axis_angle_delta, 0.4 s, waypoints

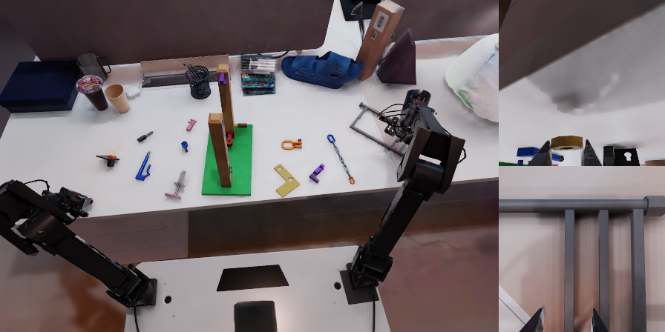R 427 -541 54, 37 -36 -86, -70 -71 0, 28. L 281 502 33, 45 -32 -83, 54 84 -3, 19. Camera -145 8 863, 52 -3 -85, -8 -100 -2

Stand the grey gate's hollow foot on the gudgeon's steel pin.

right position: 0.0 0.0 0.0; gripper: 2.9
left position: 0.2 0.1 0.9; rotation: 0.02 -1.00 -0.07 1.5; gripper: 0.0
